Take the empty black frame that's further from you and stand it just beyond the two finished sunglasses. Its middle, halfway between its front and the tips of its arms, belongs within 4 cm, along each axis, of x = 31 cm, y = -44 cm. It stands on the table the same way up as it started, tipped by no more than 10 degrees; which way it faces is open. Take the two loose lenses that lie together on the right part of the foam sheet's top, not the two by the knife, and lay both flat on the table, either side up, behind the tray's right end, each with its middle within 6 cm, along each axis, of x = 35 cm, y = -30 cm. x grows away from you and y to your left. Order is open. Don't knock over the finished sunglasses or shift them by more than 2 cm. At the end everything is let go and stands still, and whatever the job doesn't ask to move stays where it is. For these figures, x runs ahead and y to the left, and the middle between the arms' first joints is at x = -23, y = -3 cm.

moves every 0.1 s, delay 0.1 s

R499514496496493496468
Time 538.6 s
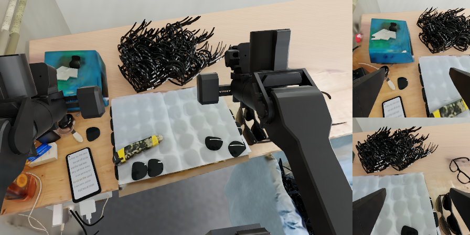C557 R532603341489563577599501513085 L439601328492562578599498511086

R497527492492485491468
R496537488487477486481
R496539487484472483500
R496539487483470482500
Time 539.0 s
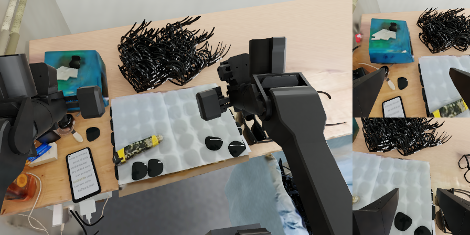C557 R531616336481577560590490542055 L439601328492562578599498511086

R496536488483470482500
R496535488483470482500
R497534488483470482500
R498536488484470481500
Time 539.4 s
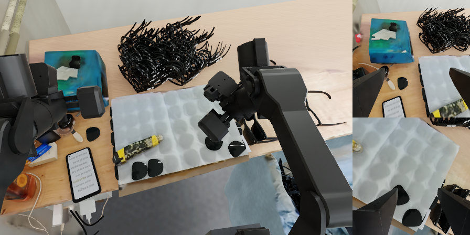C557 R530630331481593531561486578053 L439601328492562578599498511086

R499537488484470481500
R499539488484471483500
R499540487485473484500
R500533490491483489500
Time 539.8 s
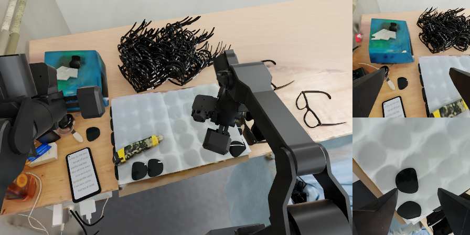C557 R530645326497600505521496598053 L439601328492562578599498511086

R501524493496492495500
R501511497
R500503499
hold
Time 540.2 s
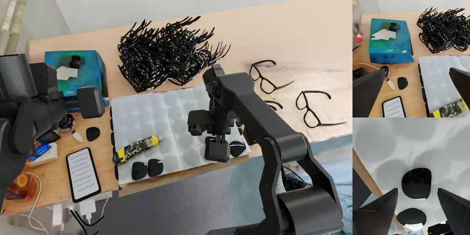C557 R530651324501600501514499599053 L439601328492562578599498511086

hold
R499502501
R499505500
R500508500500499499500
R500509500
R500509500500498500500
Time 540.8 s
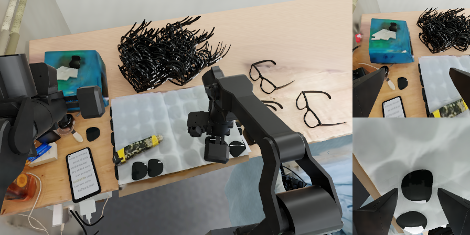C557 R530653324501600501514499599053 L439601328492562578599498511086

R500509500
R500508500
R500506500
R501503500
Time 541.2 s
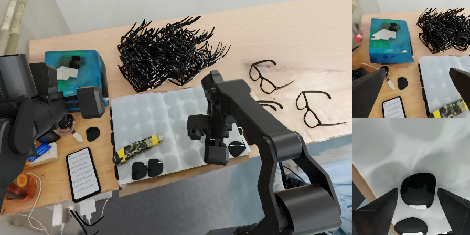C557 R530656324501600502512498599053 L439601328492562578599498511086

R500503500
R500502500
R500502499
hold
hold
R501501500
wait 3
R500502500
R500502500
R500502499
R501502499499499500487
R501502500499499500487
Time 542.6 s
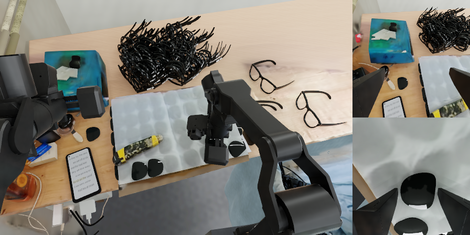C557 R530656324501600501512498599049 L439601328492562578599498511086

R500502500500500499495
hold
hold
hold
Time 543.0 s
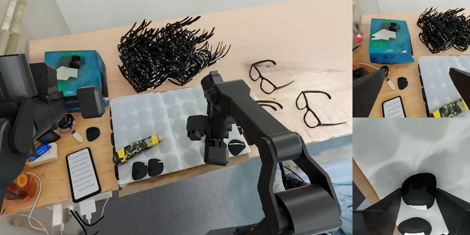C557 R530656324501600501511498599043 L439601328492562578599498511086

hold
R501490502499500500495
R501479504499500500509
R505473521501510503500
R509473536503519507500
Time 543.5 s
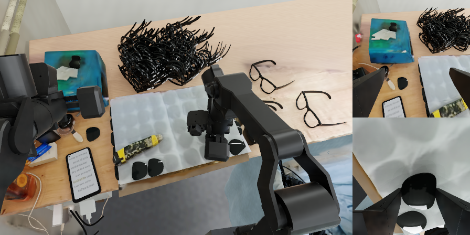C557 R530651326501600501513499599043 L439601328492562578599498511086

R511482549506530511500
R511491552506536513500
R512496551506539514500
R511496549506539514500
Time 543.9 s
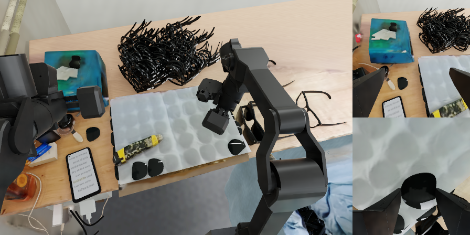C557 R535645347488599512558498581043 L439601328492562578599498511086

R510496547506538514500
R510496546506538514500
R511497547506539514500
R511497548506539514500
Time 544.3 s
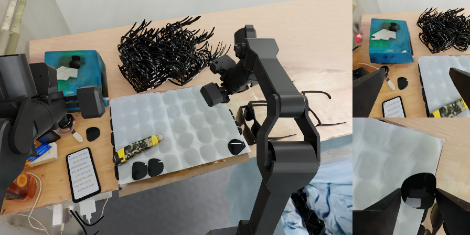C557 R538645363481595526589505546043 L439601328492562578599498511086

R511501551506539513500
R510505553506539513500
R507516557505533512500
R505524560505527510500
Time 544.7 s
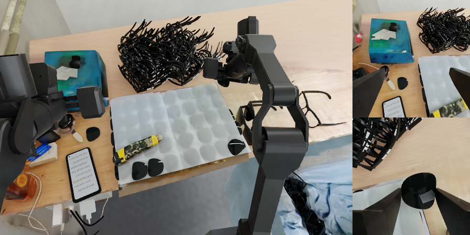C557 R542648387485588545597522488043 L439601328492562578599498511086

R503532548502514505500
R501536536501504501500
R501532520
R500526509
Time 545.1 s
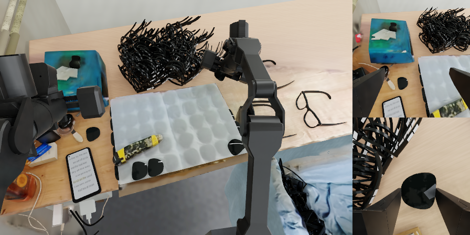C557 R542662402488587547594525478043 L439601328492562578599498511086

R500516503
R500510501
R500504501
hold
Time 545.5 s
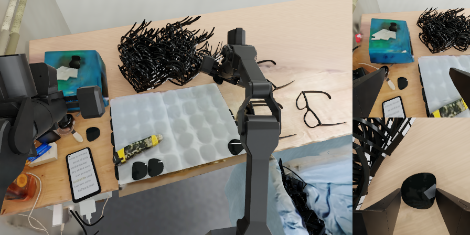C557 R542667402488587548594525478043 L439601328492562578599498511086

hold
hold
hold
R500500500500500500514
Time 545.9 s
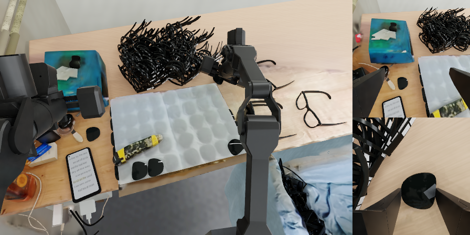C557 R542667403488587548594525478043 L439601328492562578599498511086

R500499500500500500510
R500490498
R500480496500500500495
R501468484499501500500
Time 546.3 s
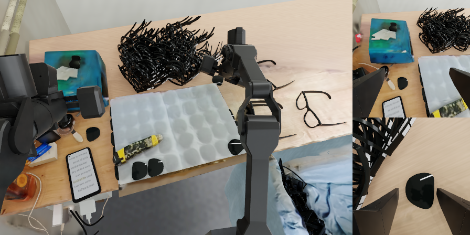C557 R542665402488587548594525478051 L439601328492562578599498511086

R502459474
R503463458495505500500
R503470447490509501500
R504481439486512501500
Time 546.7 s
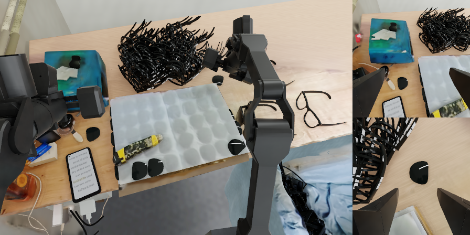C557 R543650390489589544593525473051 L439601328492562578599498511086

R504487437485514500500
R504495435484515500500
R504499434483515500500
R503501434483515501500
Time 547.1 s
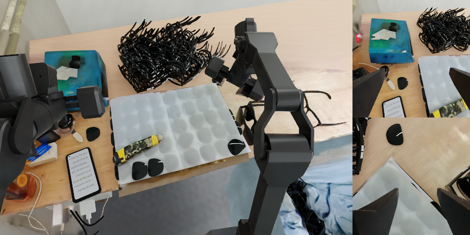C557 R544644361496597523585515449051 L439601328492562578599498511086

R503501434484515501500
R504504434485514500500
R504506435486513500500
R503513444490509500500
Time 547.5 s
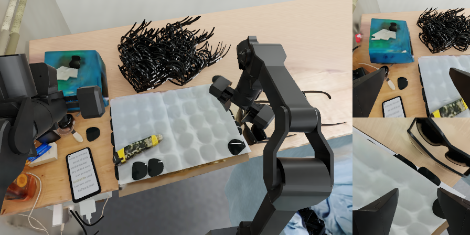C557 R545645335499600502573503431051 L439601328492562578599498511086

R502518452493506500500
R501518468497503500500
R501516481
R501509492
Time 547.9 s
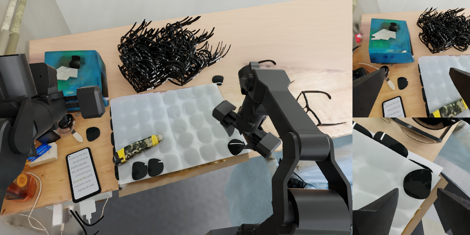C557 R545650321498600496569498428051 L439601328492562578599498511086

R500503498
hold
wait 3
R500503502500499500500
R499506505500498500500
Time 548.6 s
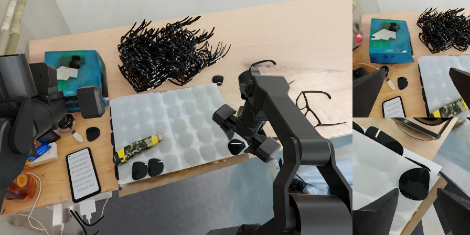C557 R545652320499600497569499427051 L439601328492562578599498511086

R499510504
R499511502
R499510500
R500508499
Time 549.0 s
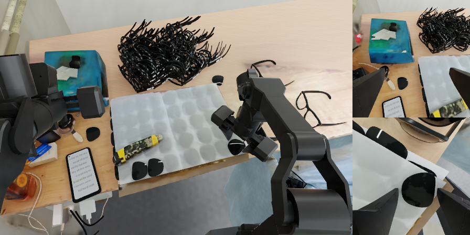C557 R545655321499600497570499429051 L439601328492562578599498511086

R500505499
R500503499
R500502499
R500502499
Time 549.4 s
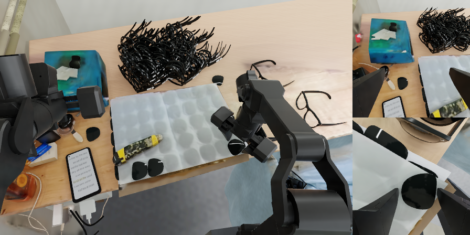C557 R545656321499600498570499429051 L439601328492562578599498511086

R500502499
R500503499
R500502499
R500502499
R500502499499499500488
R500502499499499500488
R500502499499500500494
R500502499
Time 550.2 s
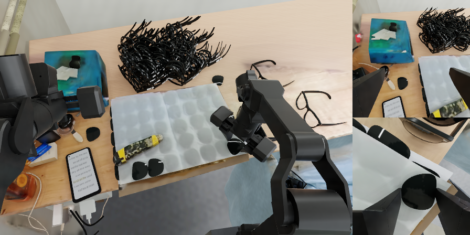C557 R544656322498600498571500429043 L439601328492562578599498511086

R500502499
R501502499
R501502499
R501502498
R500502498
R500502498
R501491500499500500495
R501480502499500500509
R504474521503496500500
R506473537506492501500
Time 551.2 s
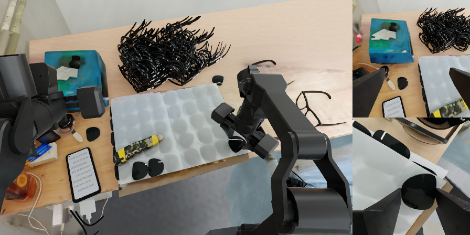C557 R545650324498600498571500430043 L439601328492562578599498511086

R509482555510486502500
R511489564513482503500
R511495568515479503500
R510495569516479503500
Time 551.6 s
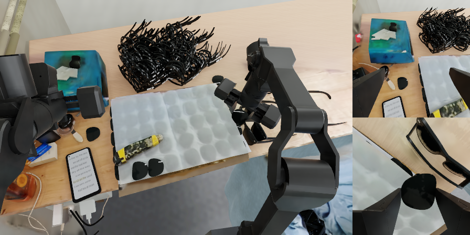C557 R549645345494599511583511446043 L439601328492562578599498511086

R510498568516479503500
R510500568515480503500
R507514565512484503500
R504525561510487502500
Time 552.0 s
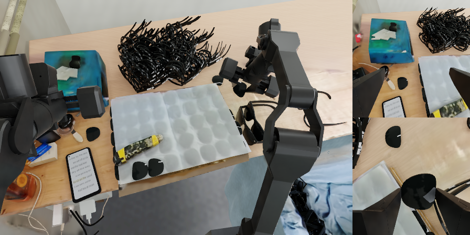C557 R553646373484594529594524474043 L439601328492562578599498511086

R502537545505493501500
R501541532502498500500
R500535517
R499527508
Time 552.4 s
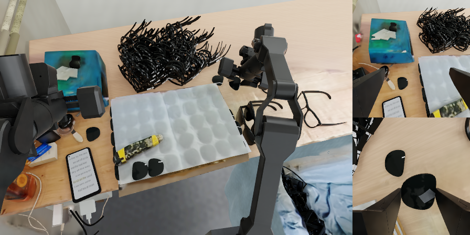C557 R554661389479592533595527484043 L439601328492562578599498511086

R500517502
R500511500
R500505500
R500502500
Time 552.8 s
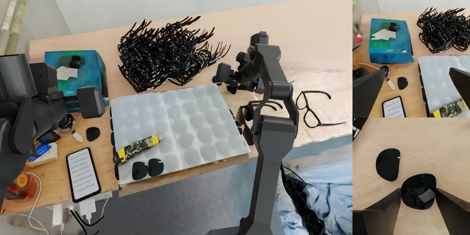C557 R554667390479592534595527484043 L439601328492562578599498511086

hold
hold
hold
hold
R500500500500499500514
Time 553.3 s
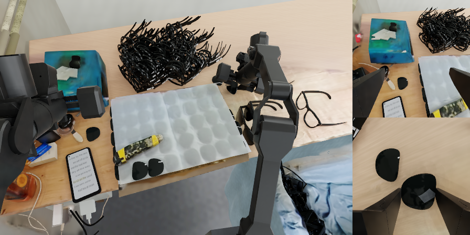C557 R554667390479592534595527484043 L439601328492562578599498511086

R500500500500499500512
R502489500501500500506
R502481500
R512468501506495496500
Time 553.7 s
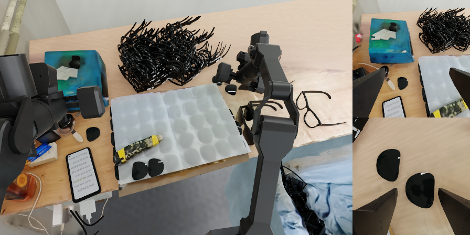C557 R554665390479592534595527484054 L439601328492562578599498511086

R521459502511489492500
R536470504516481487500
R546484505519477484500
R549496507519476483500
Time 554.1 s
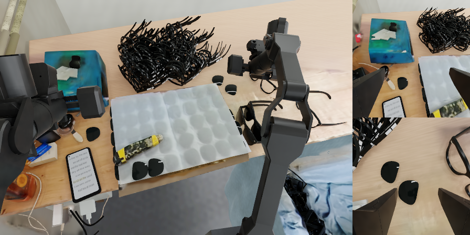C557 R568652392483586548599513511054 L439601328492562578599498511086

R547501508519478484500
R536501508514484489500
R526503506509489493500
R512501504504495497500
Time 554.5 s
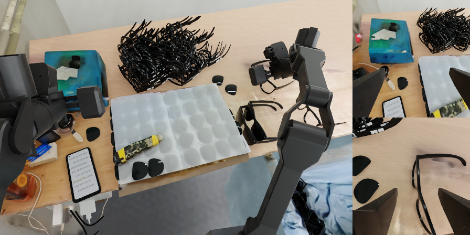C557 R582653395483578561594494533054 L439601328492562578599498511086

R503501501
hold
hold
hold
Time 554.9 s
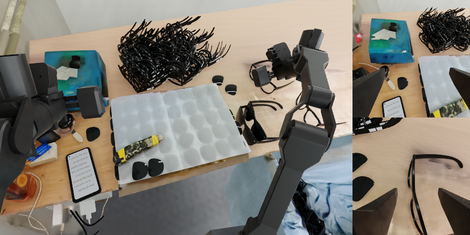C557 R584653396482577562593492536054 L439601328492562578599498511086

hold
R499507500498500499477
R497514500496500498477
R496521504495500498488
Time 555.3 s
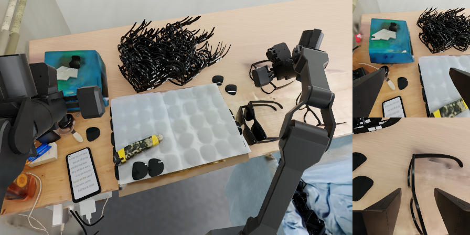C557 R584654396483578561593492536033 L439601328492562578599498511086

R496524507495500499509
R498519507
R498514506
R499506504
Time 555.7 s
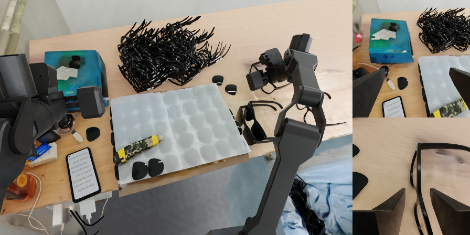C557 R582663398484581556593493537032 L439601328492562578599498511086

R500502502
hold
hold
hold
R500501500500500500472
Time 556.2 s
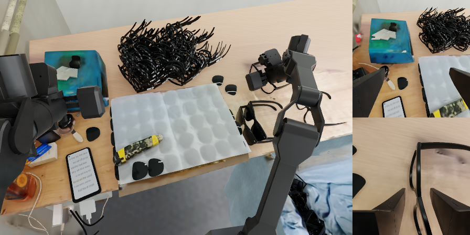C557 R582663398484581556593493537032 L439601328492562578599498511086

R500500500500500500472
R500501500500500500487
hold
hold
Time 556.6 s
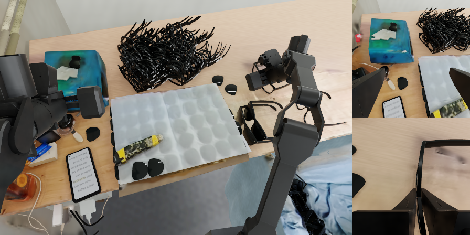C557 R582664398484581556593493537004 L439601328492562578599498511086

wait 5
R499493499500500500496
R497486499
R487483496500504503500
R478485492499509507506
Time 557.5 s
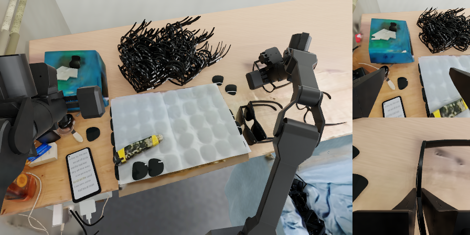C557 R581659397484581557593494535004 L439601328492562578599498511086

R469492489497514512500
R466498488497518514500
R472508490497514511500
R480515493498509507500
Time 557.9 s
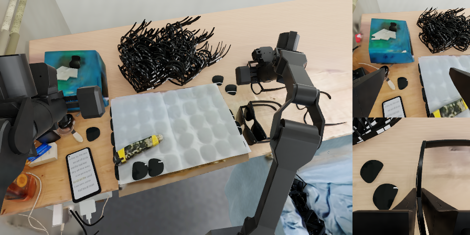C557 R568659393484581557599510514004 L439601328492562578599498511086

R491514496499503503500
R497512498
R500505500
R500502500
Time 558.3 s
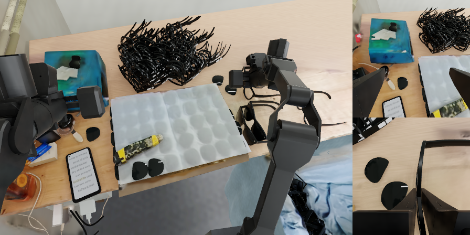C557 R566663392483581556599513511004 L439601328492562578599498511086

hold
hold
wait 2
R500501499500500500536
R500500500501500500536
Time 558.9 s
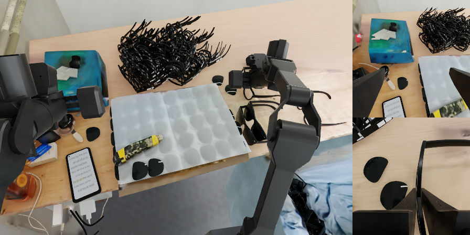C557 R566663392483581556599513511009 L439601328492562578599498511086

R500491497500500500525
R500482494
R502468485
R503460477
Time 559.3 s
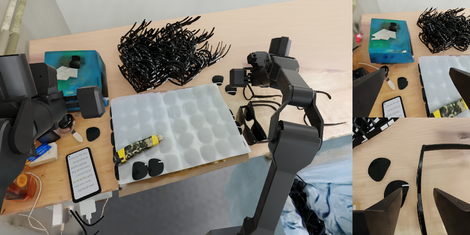C557 R566659390483581556599513511041 L439601328492562578599498511086

R504458470
R505460467
R504469472
R502478479
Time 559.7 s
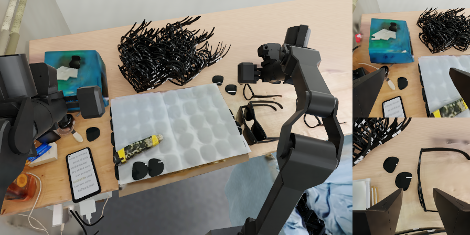C557 R567642379483581557599512511040 L439601328492562578599498511086

R501490489
R501497496
hold
hold
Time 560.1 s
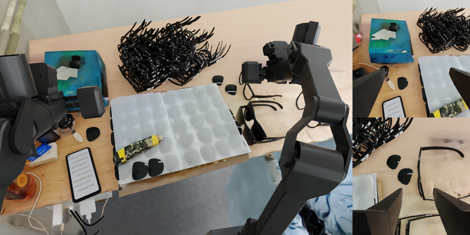C557 R568637375483581557599513511040 L439601328492562578599498511086

hold
hold
hold
hold
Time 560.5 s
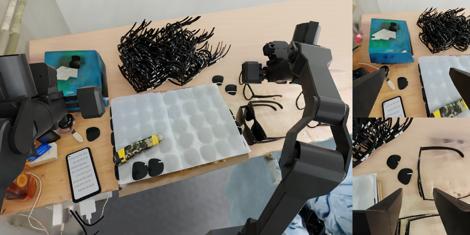C557 R568637375483581557599513511040 L439601328492562578599498511086

hold
hold
hold
hold
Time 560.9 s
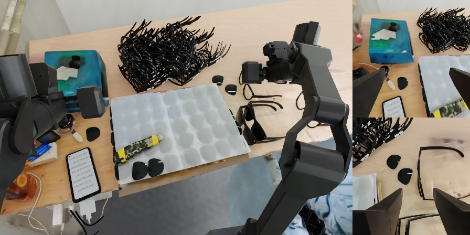C557 R568638375483581557599513511040 L439601328492562578599498511086

hold
hold
